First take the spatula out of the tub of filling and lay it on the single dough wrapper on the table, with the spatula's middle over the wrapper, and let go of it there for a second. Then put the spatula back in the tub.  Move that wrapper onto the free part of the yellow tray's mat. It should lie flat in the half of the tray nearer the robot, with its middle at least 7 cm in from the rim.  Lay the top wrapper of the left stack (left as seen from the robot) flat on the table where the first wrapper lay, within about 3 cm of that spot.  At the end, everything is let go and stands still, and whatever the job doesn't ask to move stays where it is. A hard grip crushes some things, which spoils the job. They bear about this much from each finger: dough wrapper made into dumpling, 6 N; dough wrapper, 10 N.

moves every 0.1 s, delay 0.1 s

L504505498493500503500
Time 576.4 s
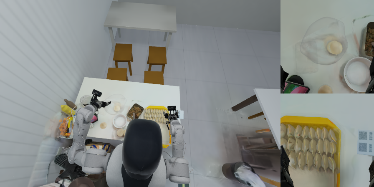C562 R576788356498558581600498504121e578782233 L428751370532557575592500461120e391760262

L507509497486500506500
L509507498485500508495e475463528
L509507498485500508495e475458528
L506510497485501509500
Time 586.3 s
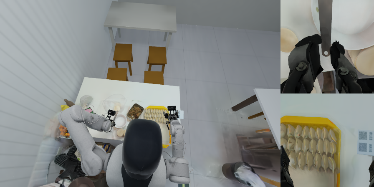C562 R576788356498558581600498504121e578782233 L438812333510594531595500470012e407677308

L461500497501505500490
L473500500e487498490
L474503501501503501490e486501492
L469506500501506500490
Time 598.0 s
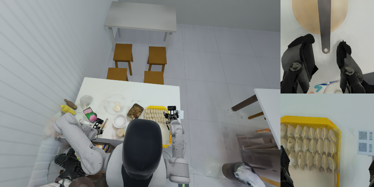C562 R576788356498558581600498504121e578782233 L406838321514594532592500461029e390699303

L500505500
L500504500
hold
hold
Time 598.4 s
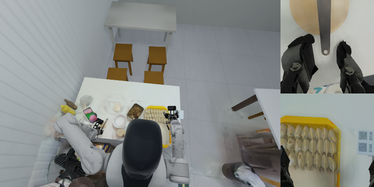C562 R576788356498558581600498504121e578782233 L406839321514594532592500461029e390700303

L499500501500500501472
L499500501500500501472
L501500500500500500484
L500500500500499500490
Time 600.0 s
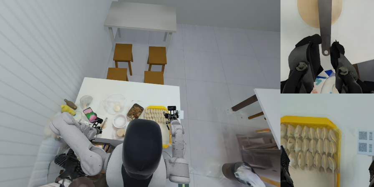C562 R576788356498558581600498504121e578782233 L407827321513594532592500462011e390689300

L516461506501499500490e506463486
L526465508501497500490
L534478509500496500490
L537490509500496500490
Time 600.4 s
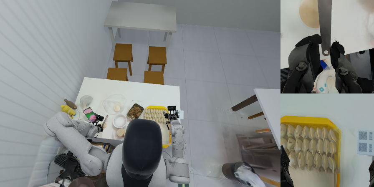C562 R576788356498558581600498504121e578782233 L415812323510594532594501467011e393676297

L537496507499497499490
L537498506499496499490
L538498507499496500490
L538499505499497499490
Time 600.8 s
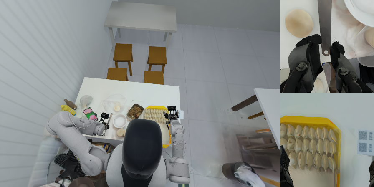C562 R576788356498558581600498504121e578782233 L429811326508594532597501474011e395678300

L538499506499497499490e504515512
L538500506499496500490
L537499507499496499490
L537499507499496499490
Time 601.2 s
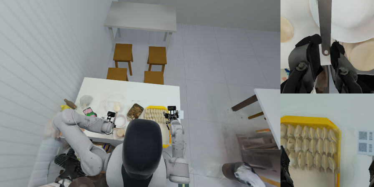C562 R576788356498558581600498504121e578782233 L442811329506595531598501480011e398683304

L538499508500496500490
L538500507500496499490
L537500506499496499490
L537499507499496500490
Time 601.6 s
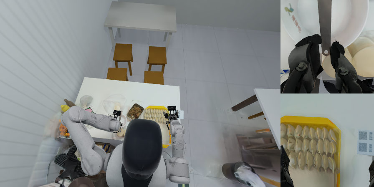C562 R576788356498558581600498504121e578782233 L456811332503595530599501487011e404688311

L537499508500497499490
L537499507500496499490
L537500507499495500490e536502513
L538499507499496499490e540498512
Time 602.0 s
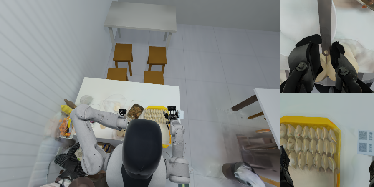C562 R576788356498558581600498504121e578782233 L469811334501596528600501495011e414693317

L536498510500497500490
L537498510500496500490
L534499507500496499490
L527504506497496499490e533496503
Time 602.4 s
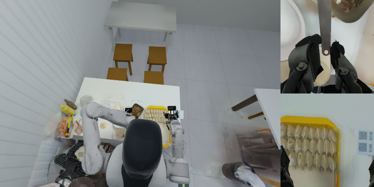C562 R576788356498558581600498504121e578782233 L483810338499596527600501501011e428694321

L521510506493496500490e535494501
L512513510491498500490
L504516508489498500490
L500515506489498500490
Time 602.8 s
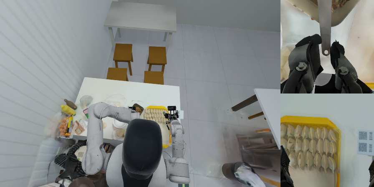C562 R576788356498558581600498504121e578782233 L491815339499599515600500505011e438694322

L501512504492499499490e514502500
L500510504495499500490e515500499
L499507504497499501490
L501506504497499500490
